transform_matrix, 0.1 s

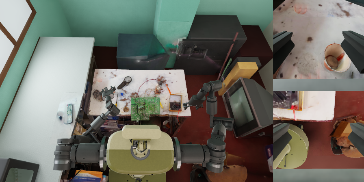R 399 -423 136, 0 0 -100, 0 -100 0, 78. L 619 283 70, 77 19 -61, 34 -93 13, 68. Camera -141 26 1375, 49 -1 -87, 1 -100 1
right matrix: 1.000 0.001 0.005 0.399 0.001 -1.000 0.003 -0.423 0.005 -0.003 -1.000 0.136; gripper: 0.078
left matrix: 0.542 0.337 0.770 0.619 0.308 -0.932 0.191 0.283 0.782 0.134 -0.609 0.070; gripper: 0.068

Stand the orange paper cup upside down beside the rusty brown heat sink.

left matrix: 0.455 0.275 0.847 0.616 0.219 -0.957 0.193 0.281 0.863 0.098 -0.495 0.066; gripper: 0.070
